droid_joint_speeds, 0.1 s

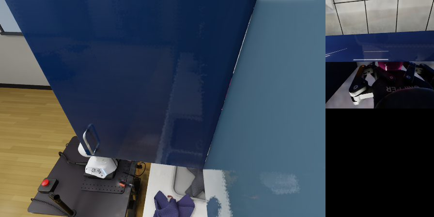R joints -3 -4 10 -112 36 200 -35, 711 -12 703, 100 -8 -1, 8 100 2, 88. Camera 454 -594 1111, -6 75 -65, 100 8 0

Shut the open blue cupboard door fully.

[-0.01, 0.00, 0.02, 0.00, 0.03, 0.00, -0.02, 0.00]
